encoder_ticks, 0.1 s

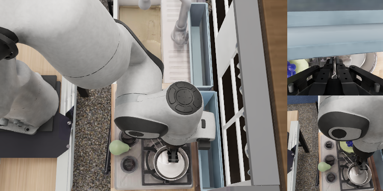R joints 4 8 -21 -154 -14 163 -46, 394 -135 54, 0 -12 -99, -4 -99 12, 5. Camera 318 -285 1027, 0 29 -96, 100 -1 0
2091,2139,1805,294,1887,3904,1521,5

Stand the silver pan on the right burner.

2090,2133,1805,290,1888,3902,1519,0
